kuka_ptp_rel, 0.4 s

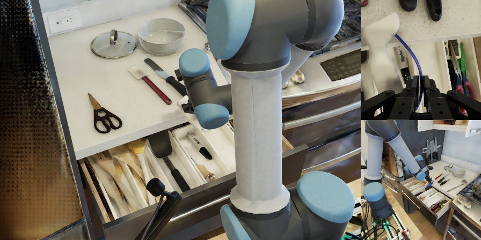R joints -189 -71 133 -172 -105 -4, 504 -4 59, 29 -30 -91, -16 -95 26, 6. Camera -374 508 982, 65 -32 -69, -44 -90 0

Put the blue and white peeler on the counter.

PTP_REL {A1 6.89, A2 9.48, A3 -19.72, A4 14.27, A5 -0.88, A6 2.95}
GRIP(0.1)
